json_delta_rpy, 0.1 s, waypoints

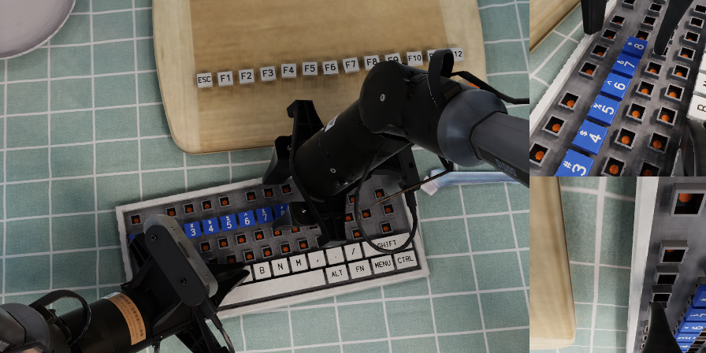R 274 0 39, -8 49 -87, -99 -16 0, 43. L 200 51 31, 43 -69 -58, -85 -53 0, 0. Camera 12 5 872, 33 1 -94, -3 -100 -3

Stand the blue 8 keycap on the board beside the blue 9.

{"right": {"position": {"x": -5.5, "y": 0.5, "z": -6.3}, "rotation": {"roll": -0.6, "pitch": 1.0, "yaw": -0.1}, "grip": 0.44}, "left": {"position": {"x": -3.4, "y": 3.5, "z": -6.0}, "rotation": {"roll": 1.7, "pitch": 1.1, "yaw": 0.1}}}
